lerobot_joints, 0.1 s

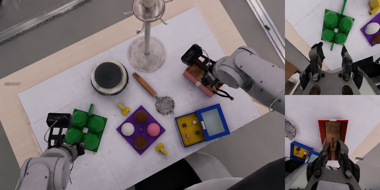R joints -82 -48 66 -96 -53 4 67, 339 -295 61, 19 7 -98, 35 -94 0, 19. L joints 76 -47 -52 -105 50 9 -62, 339 220 104, 26 -15 -95, -48 -88 1, 56. Camera 230 20 1024, 16 -8 -98, -46 -89 0
{"right_j1.pos": -82.2, "right_j2.pos": -48.3, "right_j3.pos": 65.7, "right_j4.pos": -96.4, "right_j5.pos": -53.3, "right_j6.pos": 4.0, "right_j7.pos": 66.7, "right_grip.pos": 15, "left_j1.pos": 76.1, "left_j2.pos": -46.7, "left_j3.pos": -51.6, "left_j4.pos": -104.8, "left_j5.pos": 50.4, "left_j6.pos": 8.8, "left_j7.pos": -61.9, "left_grip.pos": 46}

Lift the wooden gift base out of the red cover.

{"right_j1.pos": -82.0, "right_j2.pos": -48.7, "right_j3.pos": 65.6, "right_j4.pos": -95.9, "right_j5.pos": -53.4, "right_j6.pos": 4.2, "right_j7.pos": 66.5, "right_grip.pos": 0, "left_j1.pos": 76.1, "left_j2.pos": -46.7, "left_j3.pos": -51.6, "left_j4.pos": -104.8, "left_j5.pos": 50.4, "left_j6.pos": 8.8, "left_j7.pos": -61.9, "left_grip.pos": 47}
